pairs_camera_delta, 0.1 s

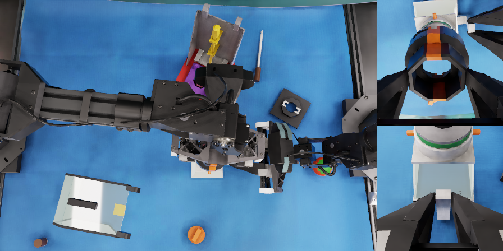R 102 78 746, -87 11 47, 0 -97 22, 14. L 46 50 621, -2 23 97, 100 8 0, 51. Camera 790, 1 -22 -97

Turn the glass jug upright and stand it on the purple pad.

R: position x=+0 y=+0 z=+0 rotation rx=+0.0 ry=-0.1 rz=+0.0 grip=-14 | L: position x=+0 y=+1 z=+5 rotation rx=+0.0 ry=+0.1 rz=+0.0 grip=-40
